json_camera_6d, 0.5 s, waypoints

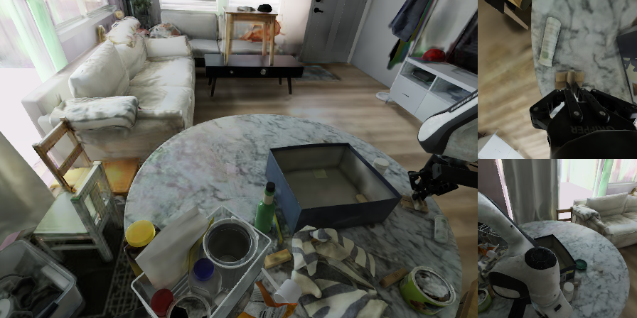R 583 123 763, -5 78 63, -95 -23 20, 15. Camera 585, 5 -78 -63
{"arm": {"position": [0.583, 0.123, 0.763], "rotation": [-0.302, 0.588, -0.750, -0.952, -0.229, 0.204], "gripper": 0.015}}

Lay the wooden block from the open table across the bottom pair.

{"arm": {"position": [0.592, 0.113, 0.752], "rotation": [-0.310, 0.582, -0.752, -0.881, -0.473, -0.003], "gripper": 0.000}}
